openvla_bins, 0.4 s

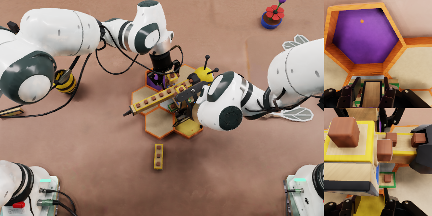R 91 0 1050, -27 -9 96, 85 -48 20, 44. L 24 -97 1094, 21 67 72, 88 -44 15, 45. Camera 1042, -2 -36 -93

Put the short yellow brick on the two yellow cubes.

128 128 128 128 128 128 129 128 127 128 128 128 128 130
